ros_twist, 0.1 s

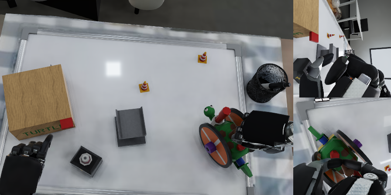R 370 -198 131, 2 26 -97, 8 96 26, 0, tips 18 35 142, 0 59 136, -6 41 89, -15 37 86, -37 37 81. L 301 241 180, 79 -55 -26, 9 -31 95, 30, tips 42 19 135, 56 72 124, 45 47 85, 53 47 79, 68 35 63. Camera 133 65 881, 39 -3 -92, 12 -99 8

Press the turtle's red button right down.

right_twist: {linear: {x: -0.007, y: 0.001, z: -0.067}, angular: {x: 0.00, y: 0.00, z: 0.00}}
right_gripper: {position: 0.000}
right_thumb: {thumb_x: 0.000, thumb_y: 0.000, thumb_z: 0.000}
right_index: {index_x: 0.000, index_y: 0.000, index_z: 0.000}
right_middle: {middle_x: 0.000, middle_y: 0.000, middle_z: 0.000}
right_ring: {ring_x: 0.000, ring_y: 0.000, ring_z: 0.000}
right_little: {little_x: 0.000, little_y: 0.000, little_z: 0.000}
left_twist: {linear: {x: 0.000, y: 0.000, z: 0.000}, angular: {x: 0.00, y: 0.00, z: 0.00}}
left_gripper: {position: 0.035}
left_thumb: {thumb_x: 0.000, thumb_y: 0.000, thumb_z: 0.000}
left_index: {index_x: 0.000, index_y: 0.000, index_z: 0.000}
left_middle: {middle_x: 0.000, middle_y: 0.000, middle_z: 0.000}
left_ring: {ring_x: 0.000, ring_y: 0.000, ring_z: 0.000}
left_little: {little_x: 0.000, little_y: 0.000, little_z: 0.000}
